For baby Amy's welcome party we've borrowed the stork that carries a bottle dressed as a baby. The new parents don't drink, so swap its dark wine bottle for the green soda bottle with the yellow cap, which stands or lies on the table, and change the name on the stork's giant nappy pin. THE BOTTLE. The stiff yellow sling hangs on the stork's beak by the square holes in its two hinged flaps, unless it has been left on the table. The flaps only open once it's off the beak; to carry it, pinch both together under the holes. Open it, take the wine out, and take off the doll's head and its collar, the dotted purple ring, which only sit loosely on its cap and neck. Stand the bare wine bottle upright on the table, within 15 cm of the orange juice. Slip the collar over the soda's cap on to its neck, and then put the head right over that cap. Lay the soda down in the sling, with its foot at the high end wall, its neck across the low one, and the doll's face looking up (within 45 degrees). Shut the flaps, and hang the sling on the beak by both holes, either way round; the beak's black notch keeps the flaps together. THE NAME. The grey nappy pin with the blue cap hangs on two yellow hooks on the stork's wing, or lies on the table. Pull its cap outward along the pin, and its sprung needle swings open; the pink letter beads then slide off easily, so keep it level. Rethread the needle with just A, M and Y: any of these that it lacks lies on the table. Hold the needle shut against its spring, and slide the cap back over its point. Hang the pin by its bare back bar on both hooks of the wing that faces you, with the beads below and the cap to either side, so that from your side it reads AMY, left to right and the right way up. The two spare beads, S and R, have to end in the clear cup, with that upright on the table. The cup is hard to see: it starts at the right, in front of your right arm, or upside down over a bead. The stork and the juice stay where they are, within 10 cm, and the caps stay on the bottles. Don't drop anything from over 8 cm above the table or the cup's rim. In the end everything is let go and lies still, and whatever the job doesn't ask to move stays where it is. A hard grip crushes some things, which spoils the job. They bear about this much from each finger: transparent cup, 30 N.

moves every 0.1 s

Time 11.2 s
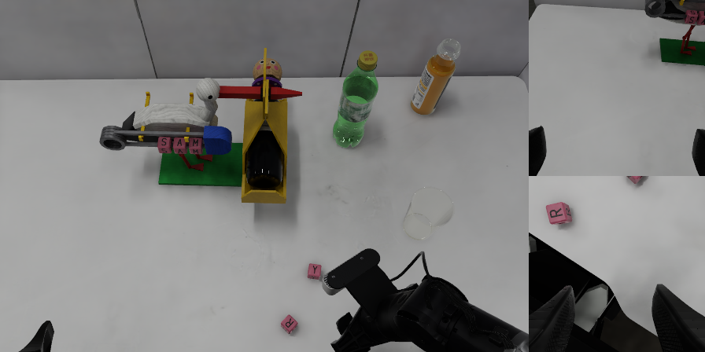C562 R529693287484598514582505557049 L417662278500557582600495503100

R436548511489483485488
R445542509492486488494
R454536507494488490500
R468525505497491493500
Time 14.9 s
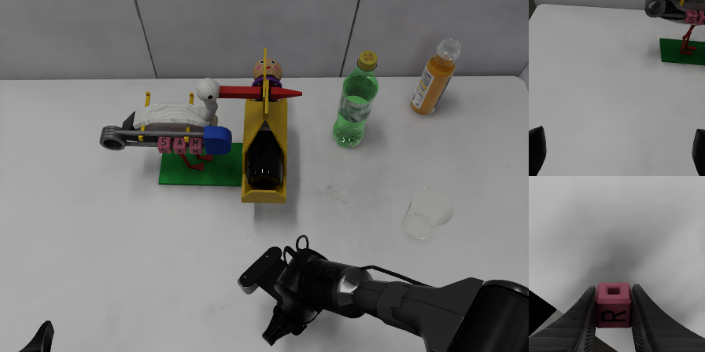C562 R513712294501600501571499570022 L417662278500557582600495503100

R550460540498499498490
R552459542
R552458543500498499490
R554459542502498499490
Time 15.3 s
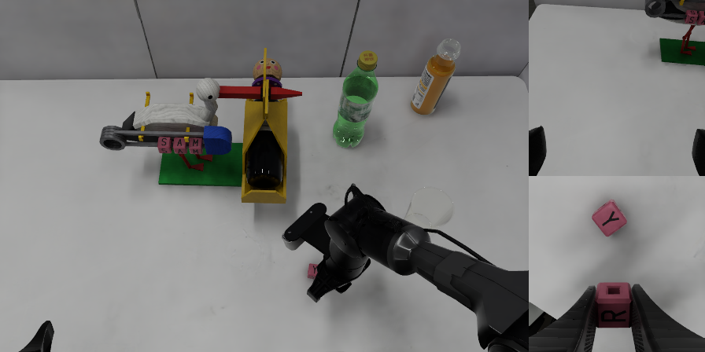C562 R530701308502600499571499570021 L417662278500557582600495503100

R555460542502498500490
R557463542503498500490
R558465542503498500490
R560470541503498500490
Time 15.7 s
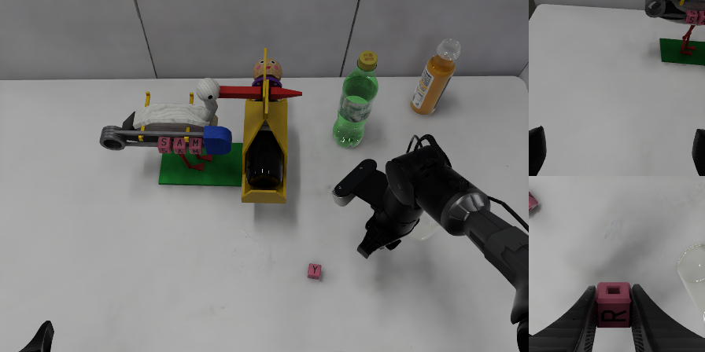C562 R548692322501600502571498570021 L417662278500557582600495503100

R561474541504497500490
R553486535502497500490
R545497529
R531502519
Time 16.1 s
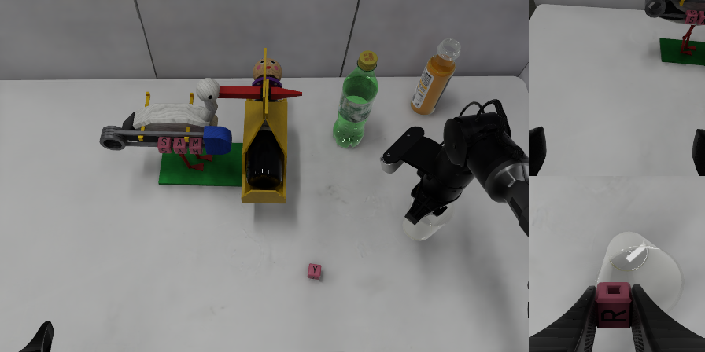C562 R565689333501600504570496571021 L417662278500557582600495503100

R521503513
R511499508
R505496505
R502494504
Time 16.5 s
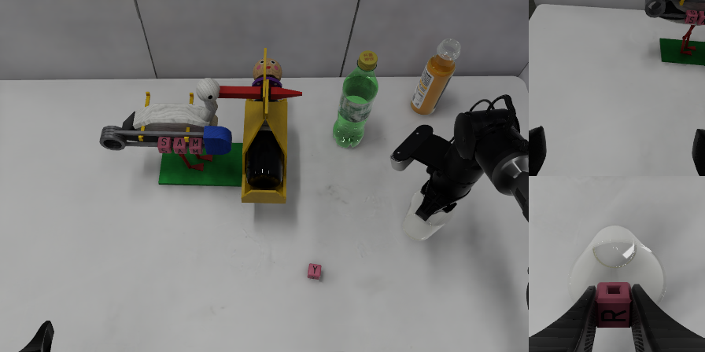C562 R568691335501600502570497572021 L417662278500557582600495503100

R502493503
R502493503
R502493503
R501495502
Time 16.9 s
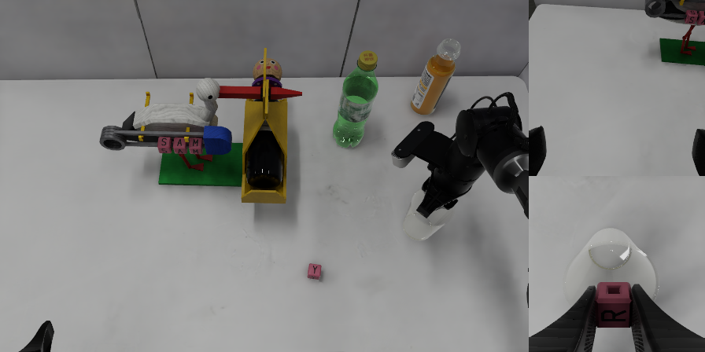C562 R569690336501600504569496572021 L417662278500557582600495503100

R501497500
R500498499
R500499499
hold
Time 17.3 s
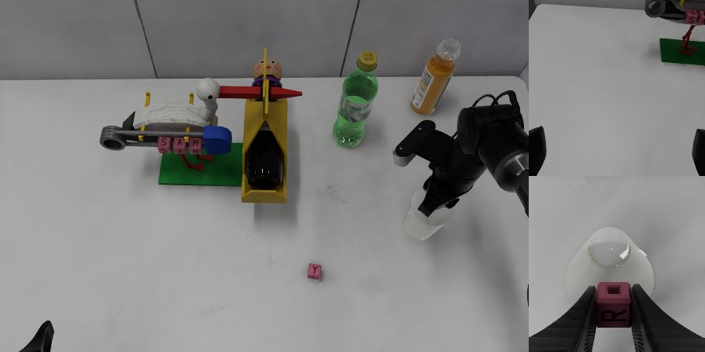C562 R569690336501600504569497572021 L417662278500557582600495503100

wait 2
R500511499
R501522499
R501527499
R501527500
R500520501
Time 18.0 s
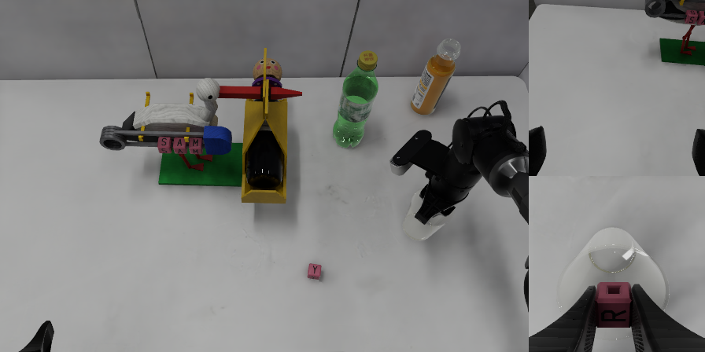C562 R569696335501600502569498572021 L417662278500557582600495503100

R500515501
R500510501
R500507500
R500505499501500500514
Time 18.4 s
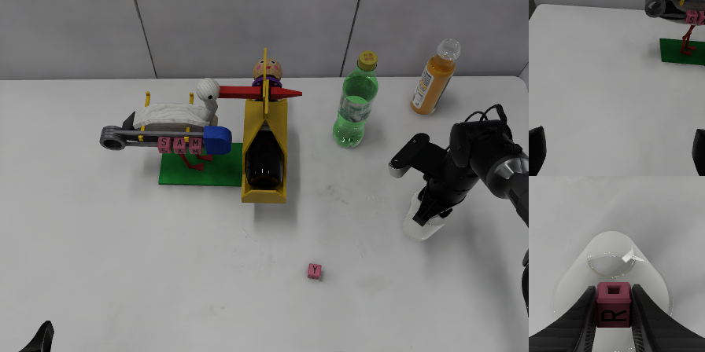C562 R569698335501600503569498572022 L417662278500557582600495503100

R500505499501500500510
R500504500501500500506
R500503500
R501502500
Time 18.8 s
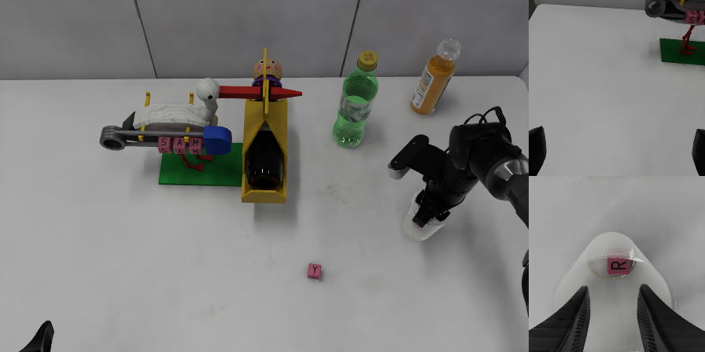C562 R569699335501600503569497572031 L417662278500557582600495503100

hold
hold
hold
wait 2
R500490500 L503502513500497494500
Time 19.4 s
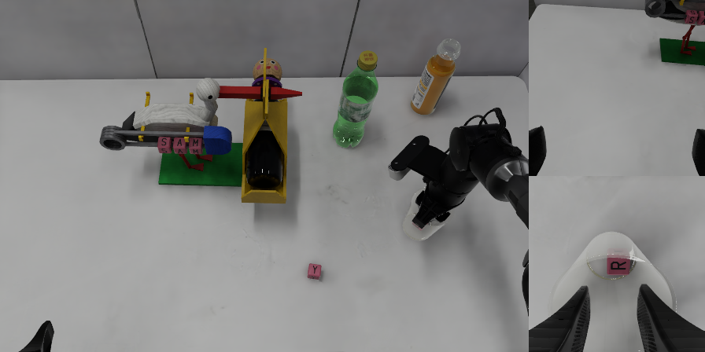C562 R569699335501600503569497572031 L417662279500557582600495503100

R500480500 L507505527500495487500
R498462492505505502500 L513509548500491477500
R496448485510510505500 L518511563501487469500
R492441470519519511500 L521512571503485464493
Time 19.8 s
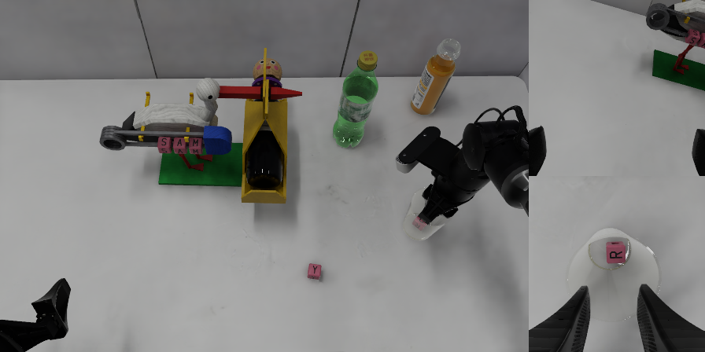C562 R569690334500599510572493570031 L420665291504558581597477512100

R490442457524527516500 L522511573505484462493
R489443451528531519500 L522511573506483461485
R489442454531533520500 L523510573507483461488
R490449462528529518500 L520510569508483463483
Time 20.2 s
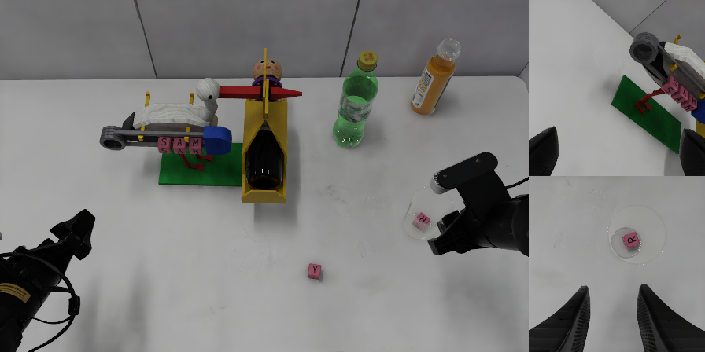C562 R567671318491591540591491541031 L428670315513553584575440526082

R493468478518518512500 L514506548507488472488
R493473482515515510500 L517507549508490470494
R496478486512511506500 L521510557509492467489
R497480487511510506500 L522511568512490461489
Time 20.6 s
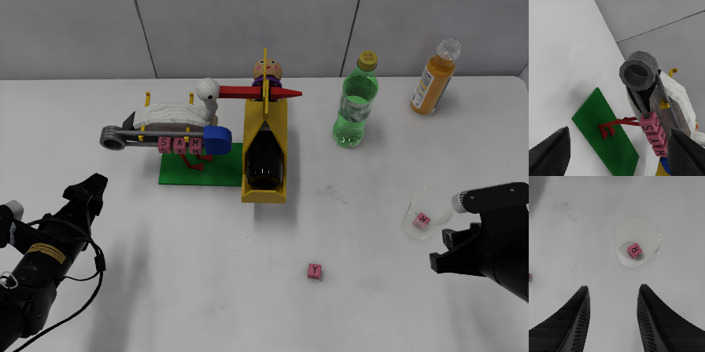C562 R564661310490580559598497520031 L432676332516544588545417534066

R499487493507506503500 L520508563512491463495
R500493498504503501500 L518502554513493468500
R500496500 L513500538511496476500
R499497501 L510499527508498483500
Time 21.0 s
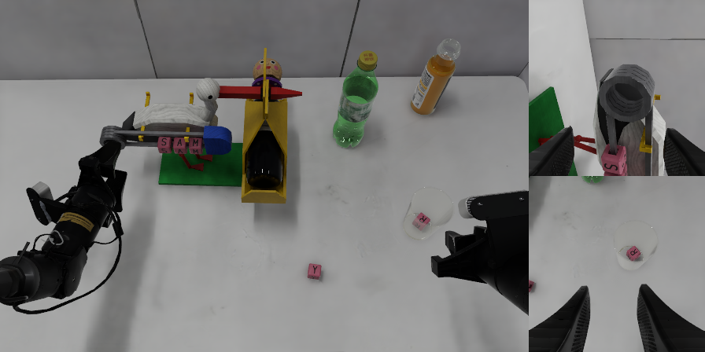C562 R564659308492577563599499514031 L437681350520528594508404527061

R499497501 L507497515506499490500
R499496501 L504496508504500495500
R500497501 L504496504
R500498501 L503496503
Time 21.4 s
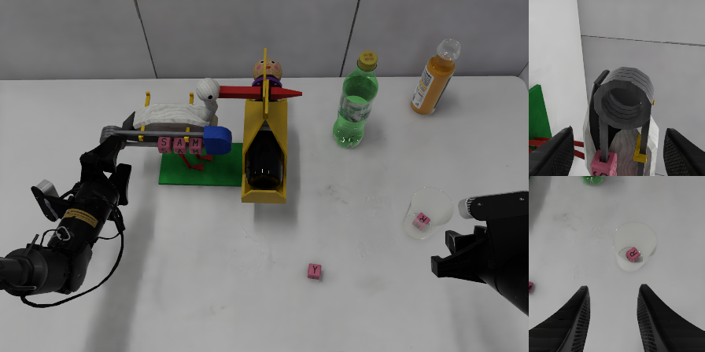C562 R564658308492577564599499514031 L438681353520523595500403524061

R500498501 L503497503
L503497503
L503497502
L503498501
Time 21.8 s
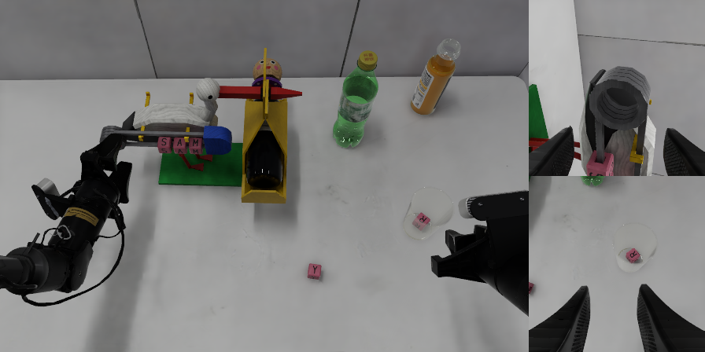C562 R564658308492576564599499514031 L438681354520522595500403522061

hold
hold
hold
hold
L502503510
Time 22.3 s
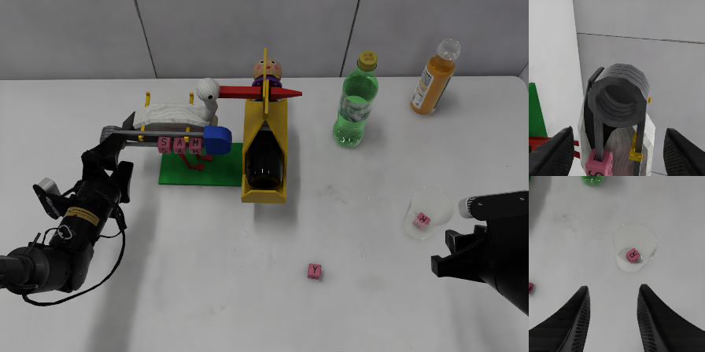C562 R564658308492576564599499514031 L439681355521522595500402522061

L504505520499500501500
L505506523
L504507521
L502508514
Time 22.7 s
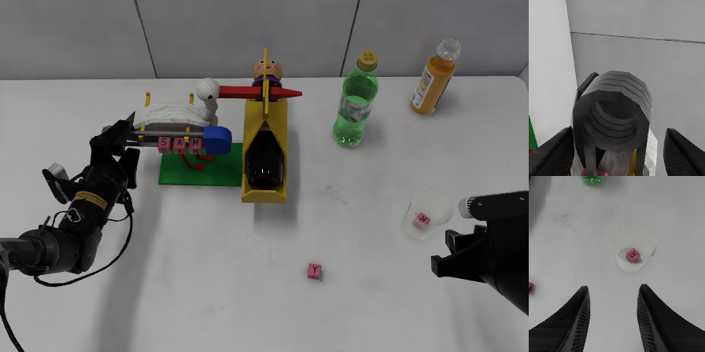C562 R564658308492576564599499514031 L441682362521521595500402521061

L501507509
L500505504
L499504501
L499503500
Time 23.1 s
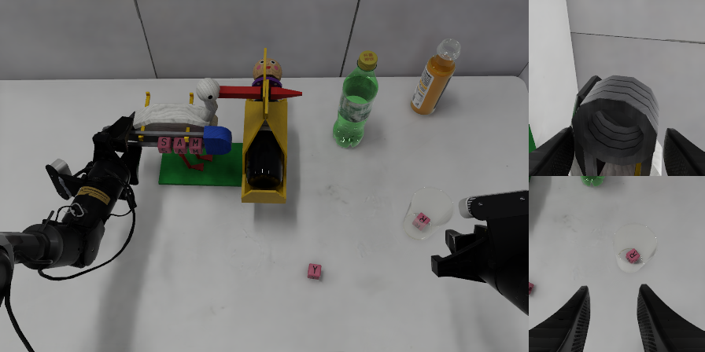C562 R564658308492576564599499514031 L441682363521521595500402522061

L499503500
L499503500499499501469
L499503500499499501469
L499502499499499501483
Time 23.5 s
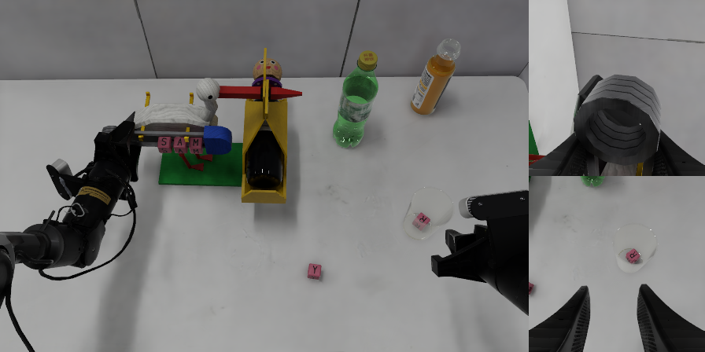C562 R564658308492576564599499514031 L441683363521522595500402522042

L498502499499499501489
L498502500499500501489
L499501500499500501489
L499494500
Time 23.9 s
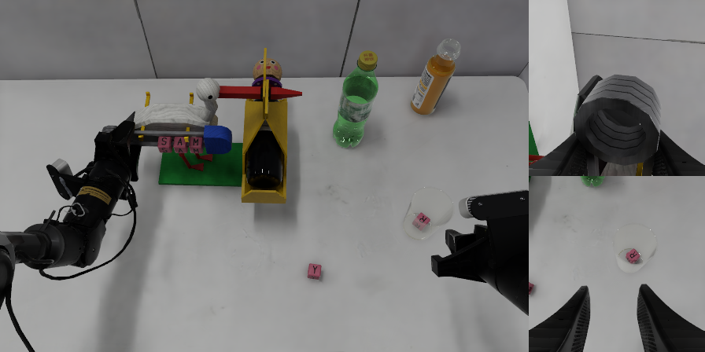C562 R564658308492576564599499514031 L441683364521522595500402522042

L499488499
L499488499
L499490500
L499490501
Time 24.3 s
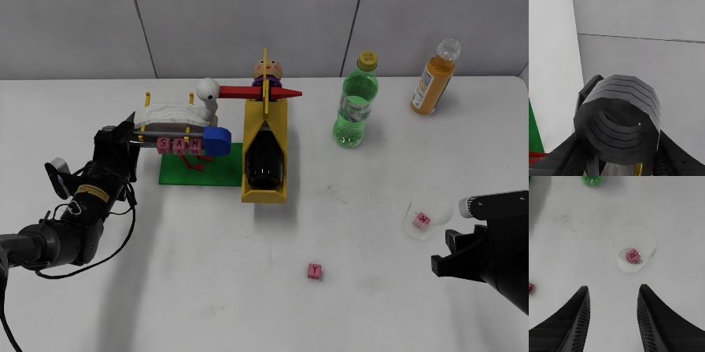C562 R564658308492576564599499514031 L441682363521526594502403526042

L499490502503500499490
L499490502503500499490
L500490502503500499490
L499491502503500499490
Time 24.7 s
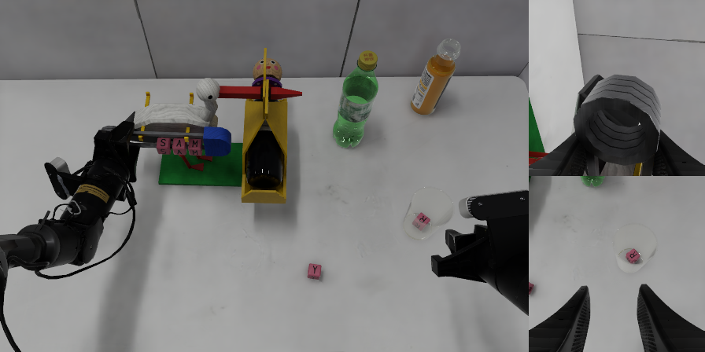C562 R564658308492576564599499514031 L441682363521526594502403526042

L500491502503499499490
L500493502
L500494501
L500496501
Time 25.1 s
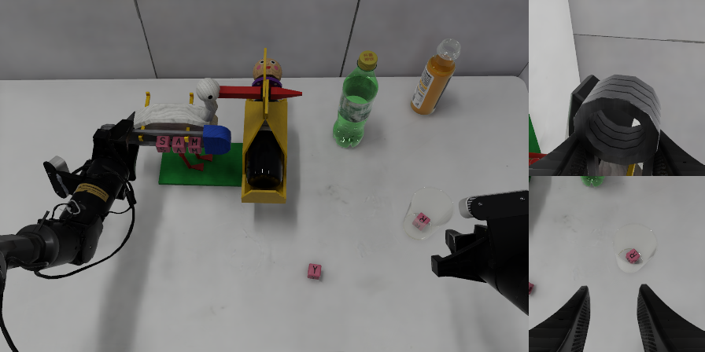C562 R564658308492576564599499514031 L441681363520524595502403525042

L500497501
hold
hold
hold
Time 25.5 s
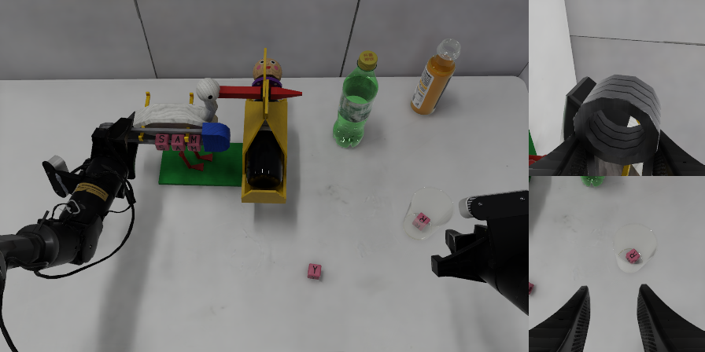C562 R564658308492576564599499514031 L441680363520523595501403524042

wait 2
L501499500
L501498500
L500498491
L500500482
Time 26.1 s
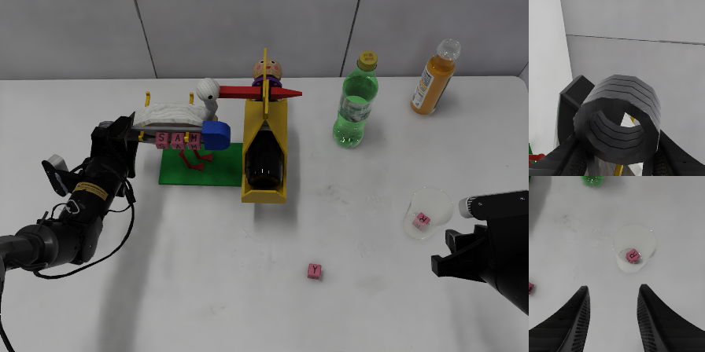C562 R564658308492576564599499514031 L441678363520522595501403522042

L499505473497500500490
L497509469495500501490
L491524470482499504490
L486537471470497508490
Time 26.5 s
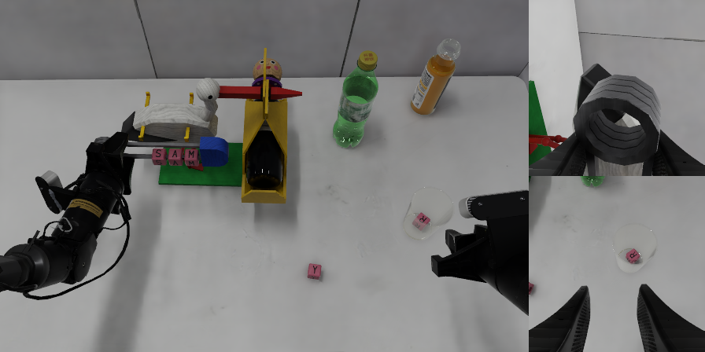C562 R564658308492576564599499514031 L440680354519530593502405530042

L484548469459497509490
L484552466455497509490
L490548463454499507490
L494544460454501505490
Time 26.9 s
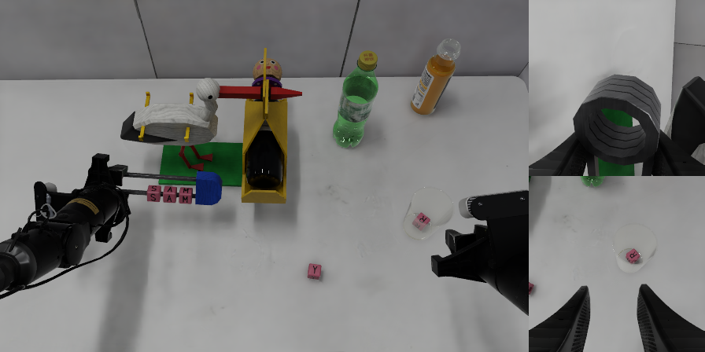C562 R564658308492576564599499514031 L437694345513570570510429570042

L502542456454503502490
L507540453454505500490
L514540450453506499490
L518538447453507498490
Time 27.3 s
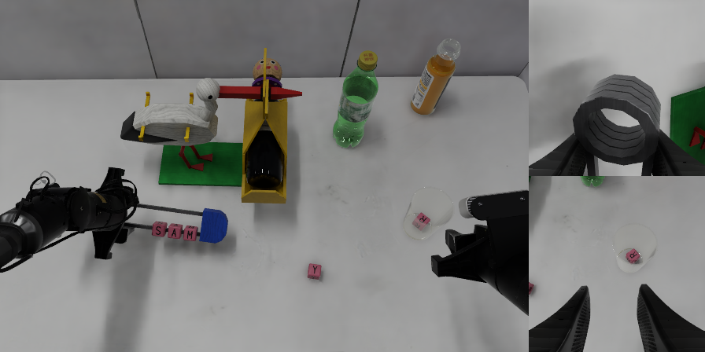C562 R564658308492576564599499514031 L440705333515594530514468594042

L515538452460506498490
L514538458467506498490
L509533470478504498490
L504527480486503499490
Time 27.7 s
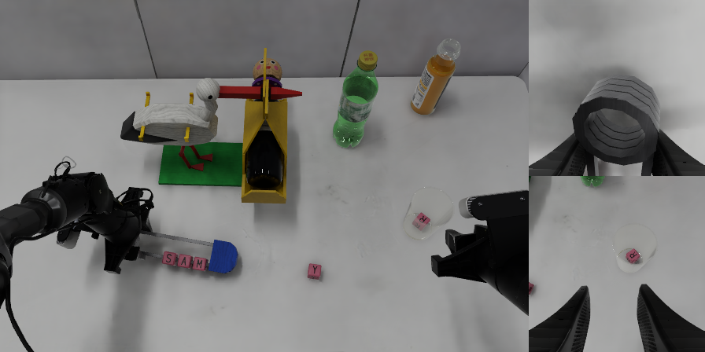C562 R564658308492576564599499514031 L444715324518598502518495598042

L501517486492502500490
L500510489494501500490
L499506489495501500519
L499506489495501500519
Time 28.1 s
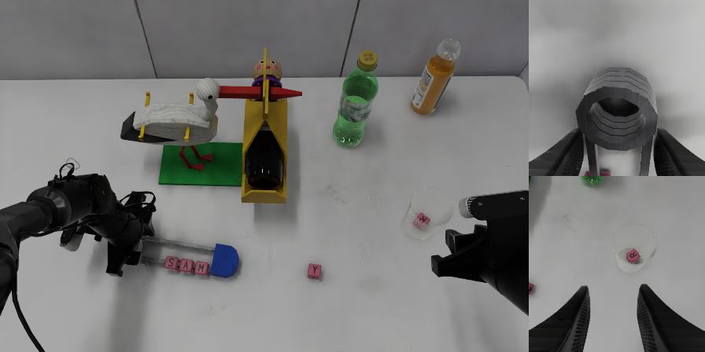C562 R564658308492576564599499514031 L444717323518598500519497598053

L499506489495501500512
L499506489495501500500
L498505490495500501500
L498504491496500501500
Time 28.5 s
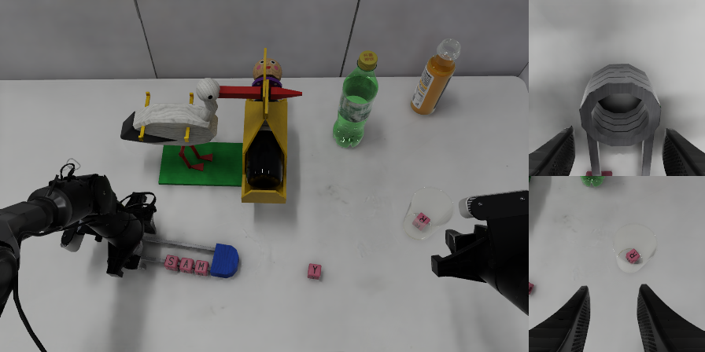C562 R564658308492576564599499514031 L444717323518598498519498598059

L499503492497500500500
L499503494
L499502495
L499501497
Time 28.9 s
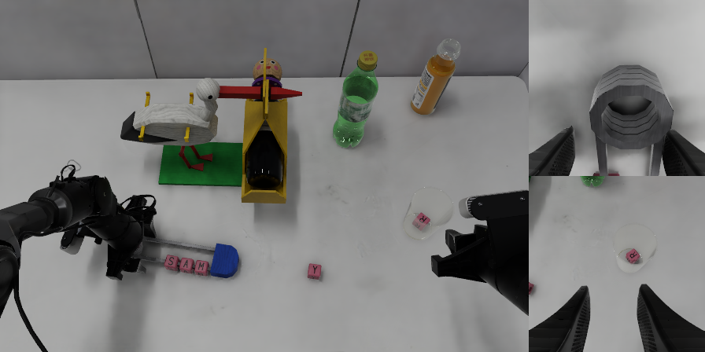C562 R564658308492576564599499514031 L444718321518598497520500598059

hold
hold
hold
R487508501498495499500 L497486500
R474516502497489498500 L494473501
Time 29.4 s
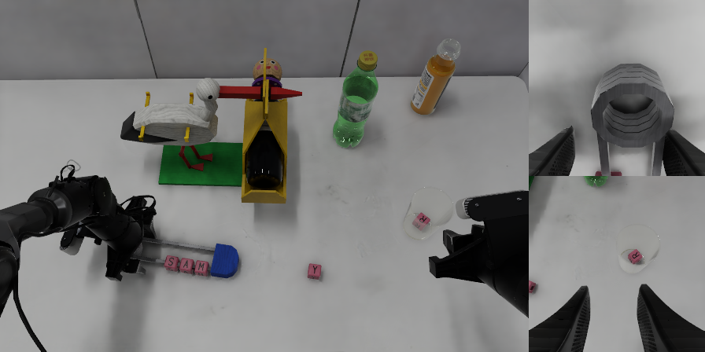C562 R562658308490576564598498518031 L444717320519598495520501598059

R456528503496482496500 L495475501
R444540504494477495500 L496483504
R437547504493474494500 L498491507
R434548504493473493500 L499494508
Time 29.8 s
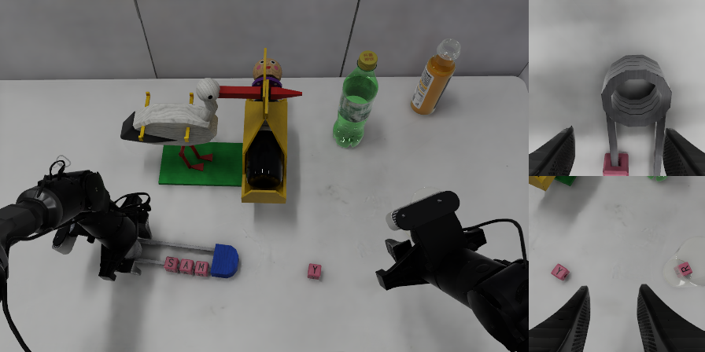C562 R546667309479580557592496540031 L443713319519598493520503598059

R433548504493473493510 L506492516503500502467
R434547503494472492510 L513491523503500503467
R434545504494472493513 L512493519503500502481
R432542505495472495508 L508498509
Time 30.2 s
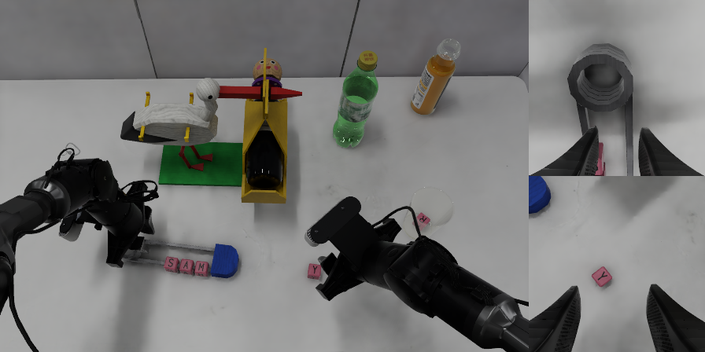C562 R521684311470587539571493570046 L446710324518598496519500598027

R431542504494472495512 L503500503
R432542503494472495509 L502500502
R433542503494472494512 L502500502
R433542503494472494508 L502500502
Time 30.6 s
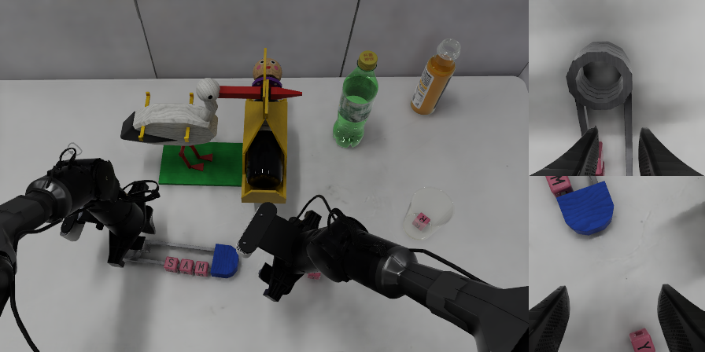C562 R498698313466591523545495589061 L446711324517598496519500598027

R443537501495476495508 L501500502
R454533498494479495505
R470525496495485495505
R481519496495489496500
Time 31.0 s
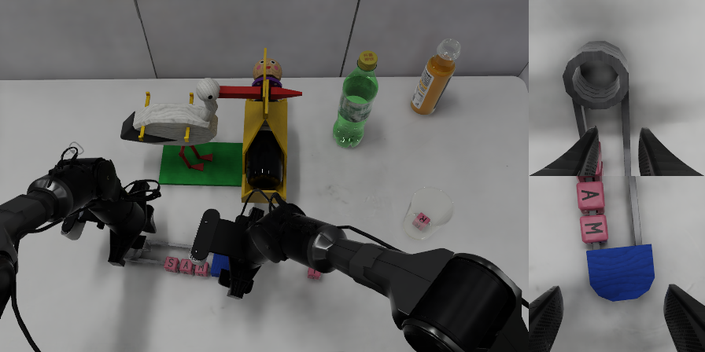C562 R482707315465593512523496597069 L446711325517598497519500598027

R492512496496494497500
R498508496497497498500
R502506495
R502505495
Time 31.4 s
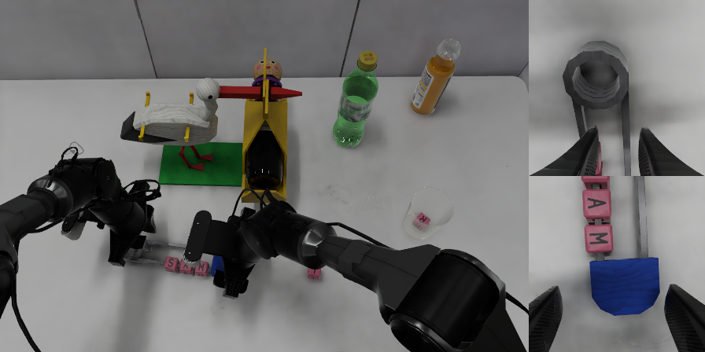C562 R480708315466594510520497598069 L446711325517598497519500598027

R502505495
R502505495
R502505496
R502504497
R502502498
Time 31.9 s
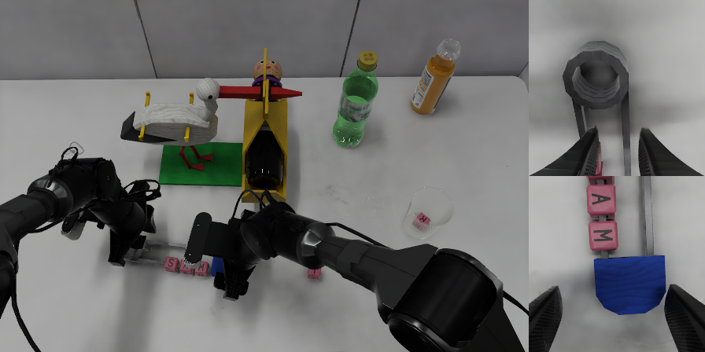C562 R481709314467594508520499598069 L446711325517598497519500598027

hold
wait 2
L500506503499497500500
L499512505499493500500
L500515505499494500500
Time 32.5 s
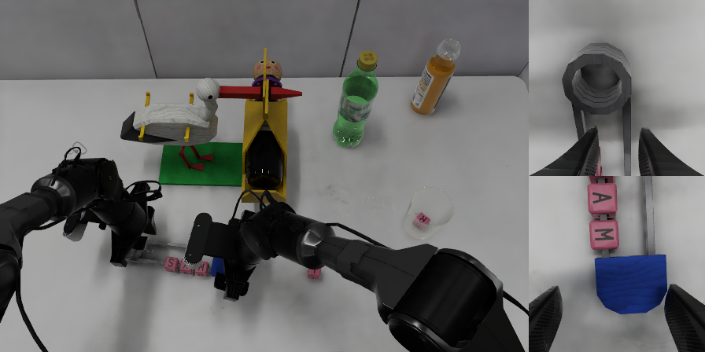C562 R481709314467594508519499598069 L446713325516599495517502599027

L501515504500496500500
L502514504
L502514503
L503509501
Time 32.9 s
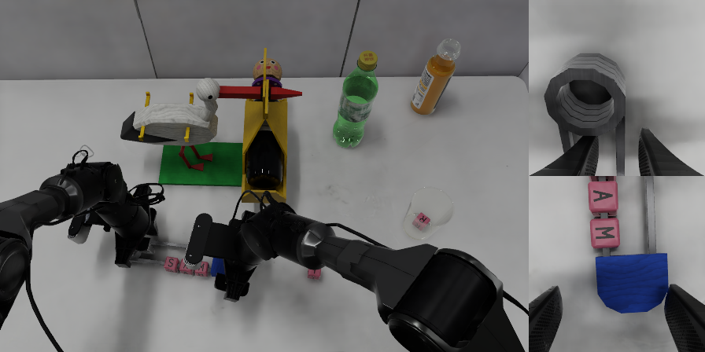C562 R481710314467594507519499598069 L446717326516599495515502599027

L502505500
L502502498
L502502498
L501502498
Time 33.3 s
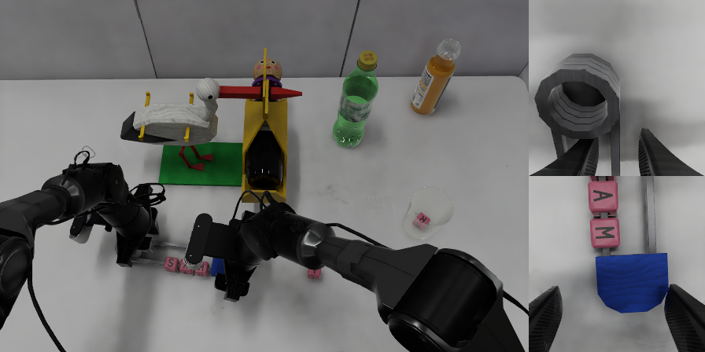C562 R481710314467594507519499598069 L446718327516599496515501599027

L501502497
L501502497500499499473
L500501498500499500473
L500500499500500500488
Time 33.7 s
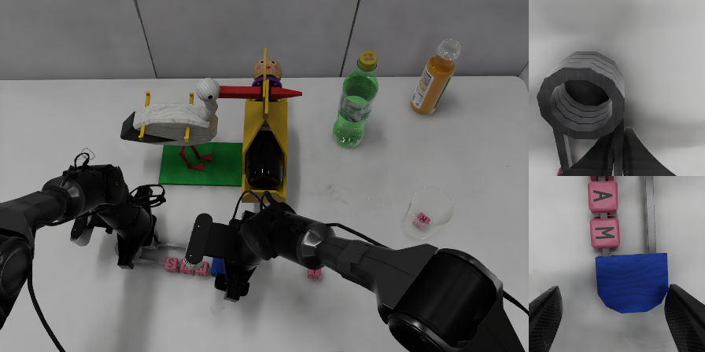C562 R481710314467594507519499598069 L447718326516599496514502599006

L500500499500500500495
L500500500500500500495
L500500500500500500495
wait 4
R499500507500497500500
R498500514500493500500
R494508514500493500500
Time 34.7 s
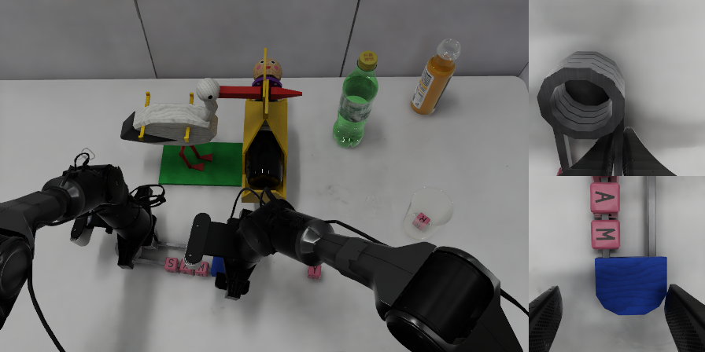C562 R481710314467594506516499599069 L447718326516599496514502599006

R491517512501496500500
R491521508
R491520506
R490513507
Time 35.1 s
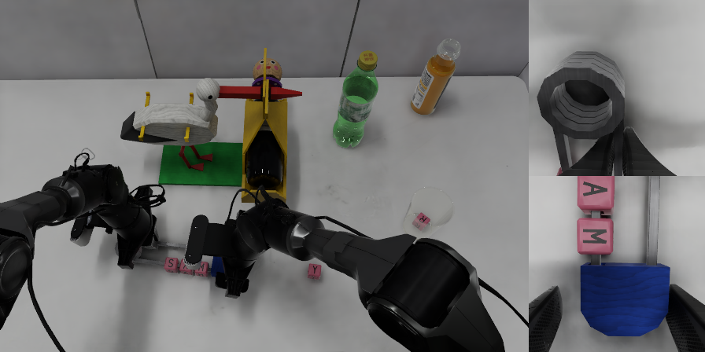C562 R480717316469595503512501599069 L447718326516599496514502599006

R490507507502501502500
R491502507502501502500
R493500506502501502500
R494499505502501502474
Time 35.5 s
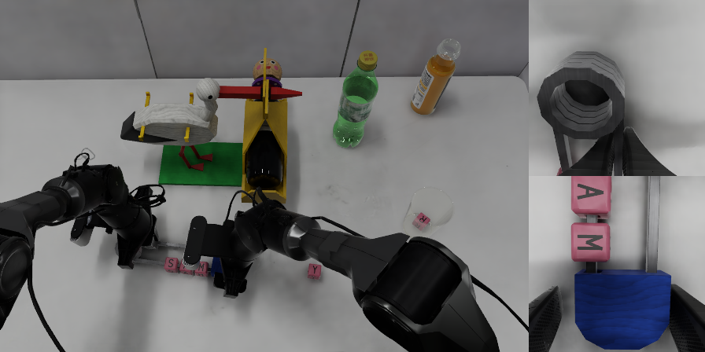C562 R479718316469595504512500599064 L447718326516599496514502599006

R494499505502501502474
R494499504501501502486
R494499503501500502491
R495499503501500502491
R495499503501500502491
R501499503
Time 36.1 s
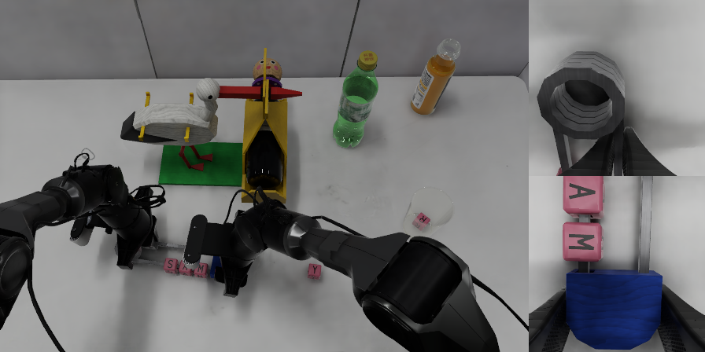C562 R479718317468595504513500599054 L447718326516599496515502599006

R507500502
R513500501
R518500500
R520501498
